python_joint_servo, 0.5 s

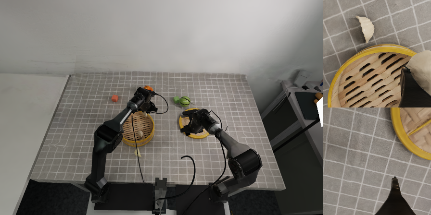R joints 27 88 -66 -2 65 14, 277 -168 134, 12 2 -99, 24 -97 1, 42. L joints -29 119 -109 7 72 -12, 421 88 127, 22 0 -98, -32 -95 -8, 23. Camera -163 18 1023, 56 -2 -83, 0 -100 3
right.servo_j([0.478, 1.529, -1.146, -0.037, 1.133, 0.240])
right.gripper.move(0.042)
left.servo_j([-0.512, 2.072, -1.897, 0.122, 1.261, -0.214])
left.gripper.move(0.023)

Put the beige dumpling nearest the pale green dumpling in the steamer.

right.gripper.move(0.043)
left.servo_j([-0.435, 1.968, -1.442, 0.123, 0.904, -0.178])
left.gripper.move(0.019)
